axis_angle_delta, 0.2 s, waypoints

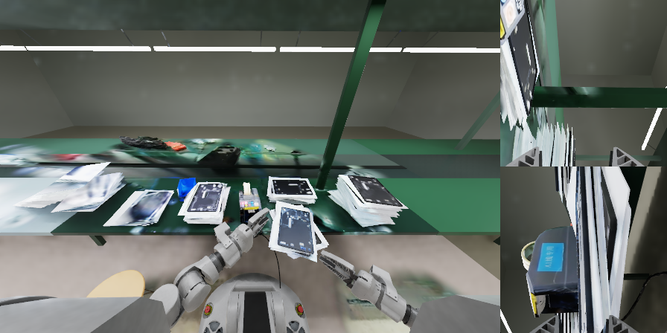R 209 -294 37, 71 70 -6, -4 -4 -100, 29. L 299 -44 190, 73 -69 -1, 1 0 100, 43. Base. Camera -119 25 672, 87 0 -50, 0 -100 0

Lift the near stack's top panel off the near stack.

right position: -0.1 0.4 -0.3; rotation: 0.84 0.26 0.48 0.4; gripper: 3.0
left position: 0.0 -0.2 0.0; rotation: 0.14 -0.66 -0.74 0.3; gripper: 4.4
base: 0.0 0.0 0.0
